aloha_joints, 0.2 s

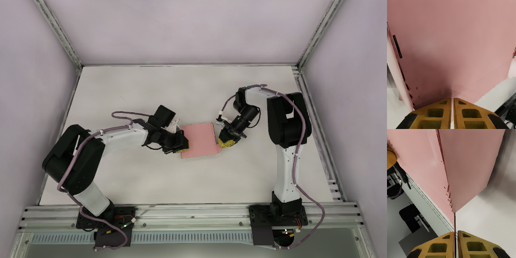R joints 13 127 85 -83 -45 -22, 259 -122 56, -55 60 -58, 9 -65 -76, 1. L joints -35 98 52 -17 31 -46, 251 20 52, 2 -64 -77, 4 -77 64, 0. Camera -112 -3 852, 49 -1 -87, -1 -100 0
[-0.616, 1.712, 0.911, -0.300, 0.535, -0.805, 0.00, 0.231, 2.209, 1.489, -1.440, -0.792, -0.389, 0.01]

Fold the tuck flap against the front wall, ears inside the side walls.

[-0.617, 1.714, 0.912, -0.299, 0.523, -0.809, 0.00, 0.232, 2.228, 1.488, -1.484, -0.794, -0.389, 0.00]
